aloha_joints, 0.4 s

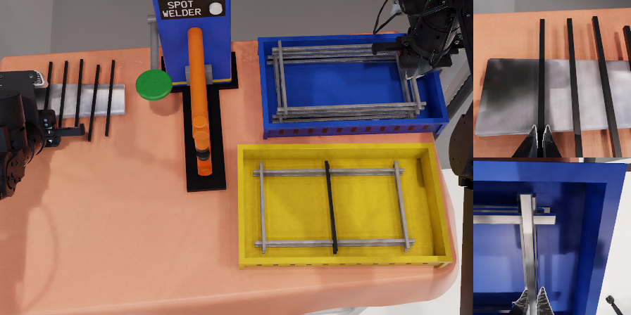R joints -4 149 142 -81 -1 -3, 500 -344 56, -2 0 -100, -4 -100 0, 5. L joints -2 114 55 19 0 -1, 480 280 21, 71 -4 -70, -4 -100 1, 5. Camera 1 -3 868, 41 -4 -91, -8 -100 1
[-0.037, 1.994, 0.951, 0.326, -0.007, -0.012, 0.06, -0.067, 2.599, 2.482, -1.413, -0.020, -0.050, 0.06]

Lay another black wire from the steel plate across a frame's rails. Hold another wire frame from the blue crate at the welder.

[-0.039, 1.994, 0.953, 0.312, -0.009, -0.013, 0.00, -0.069, 2.588, 2.469, -1.403, -0.028, -0.051, 0.00]
